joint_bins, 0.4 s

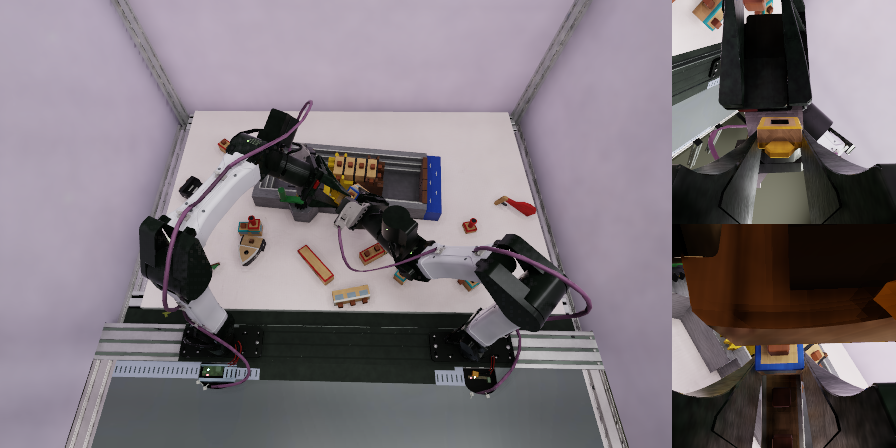R joints 46 90 34 50 9 -43, 339 -23 159, 79 60 -10, 49 -53 70, 31. L joints -25 96 89 -53 50 -65, 270 15 255, -3 -82 -57, 46 -52 72, 31. Camera -168 6 935, 48 2 -88, 2 -100 -2

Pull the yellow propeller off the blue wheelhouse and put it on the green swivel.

128 126 128 130 126 127 0 128 130 130 126 126 130 0
